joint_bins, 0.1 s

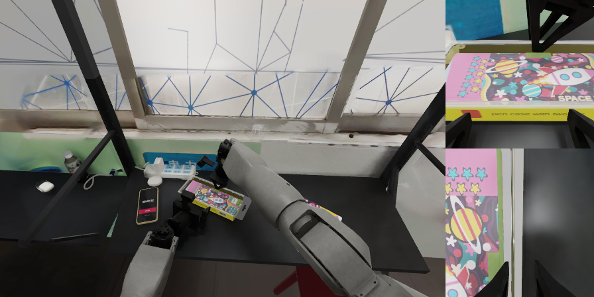R joints -51 5 40 36 33 -47 61, 752 84 48, 11 21 -97, 90 -45 1, 24. L joints 2 14 -10 -87 7 17 19, 659 160 37, 84 -41 -36, -44 -90 0, 88. Torso joints -310. Base. Camera 155 59 747, 76 1 -64, 0 -100 -1

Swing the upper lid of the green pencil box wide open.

128 128 128 128 128 129 128 69 128 128 128 128 128 128 128 249 128 128 128 128
